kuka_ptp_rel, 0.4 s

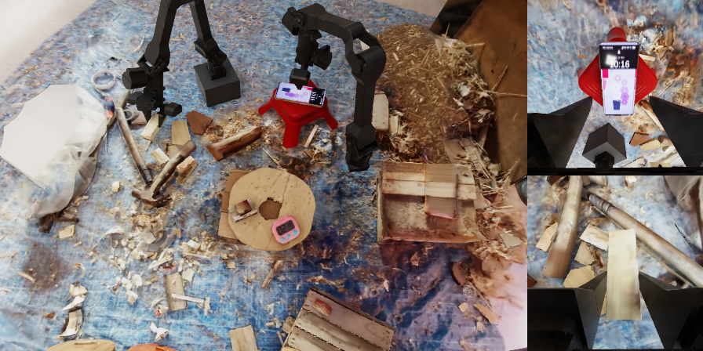R joints -71 95 34 -6 -12 -25, 312 -328 81, 42 15 -89, 34 -94 0, 36. L joints -66 103 83 -70 0 136, -99 8 209, 0 0 -100, 90 44 0, 85. Camera 706 525 1141, -39 -33 -86, -65 76 0

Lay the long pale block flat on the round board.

R: PTP_REL {A1 9.65, A2 4.36, A3 11.87, A4 -7.77, A5 3.01, A6 5.67}
R: GRIP(0.0)
L: GRIP(86.0)
